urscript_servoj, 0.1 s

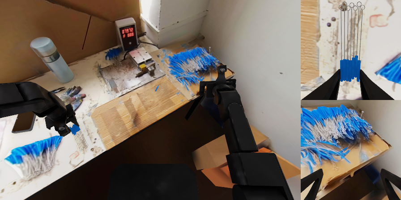R joints -6 9 0 -86 0 0 34, 610 -275 89, 84 -10 -53, -2 -99 16, 99. L joints 57 -59 -101 90 -40 -49 29, 405 356 42, -19 -17 -97, -61 79 -2, 34. Torso joints 43. Base. Camera 217 25 600, 50 0 -87, 0 -100 0
servoj([-0.1036, 0.1510, 0.0016, -1.4944, 0.0075, -0.0073, 0.5915]) # right
rq_move(1) # right
servoj([0.9950, -1.0256, -1.7662, 1.5736, -0.6914, -0.8564, 0.5041]) # left
rq_move(169) # left
set_torso([0.043])
set_base([0.000, 0.000, 0.0000])

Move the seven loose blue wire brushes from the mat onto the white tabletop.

servoj([0.9783, -1.0250, -1.7717, 1.5502, -0.7002, -0.8315, 0.5063]) # left
rq_move(255) # left
